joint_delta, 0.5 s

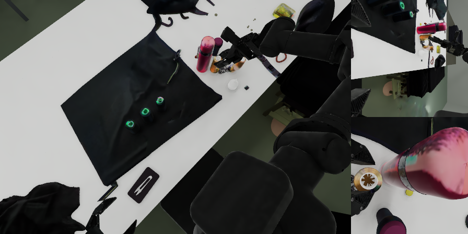R joints 69 -89 -44 -95 -74 30 14, 423 -512 102, 45 16 -88, 33 -94 -1, 44. L joints 2 109 -52 -114 50 -47 -42, 221 240 252, 3 -91 -41, -100 -3 0, 100. Camera 195 31 994, 18 -18 -97, -71 -71 0

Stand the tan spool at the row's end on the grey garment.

R418644316343579770564456 L500500500500500500500499
